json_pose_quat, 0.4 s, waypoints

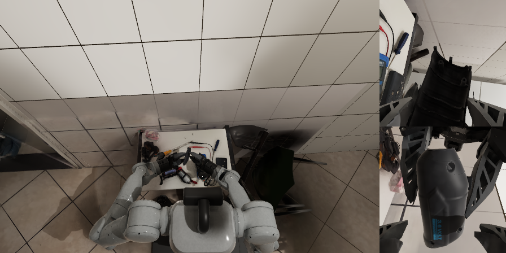R 385 37 172, 57 82 -1, -3 3 100, 70. L 371 71 170, 45 -88 -17, 15 -11 98, 50. Camera -97 35 1384, 48 1 -88, 1 -100 -1
{"right": {"position": [0.385, 0.037, 0.172], "rotation": [0.223, 0.199, 0.683, 0.666], "gripper": 0.070}, "left": {"position": [0.371, 0.071, 0.170], "rotation": [0.633, 0.735, 0.210, 0.126], "gripper": 0.050}}

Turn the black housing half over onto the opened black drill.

{"right": {"position": [0.391, 0.047, 0.173], "rotation": [0.224, 0.199, 0.684, 0.665]}, "left": {"rotation": [0.633, 0.734, 0.210, 0.126], "gripper": 0.007}}
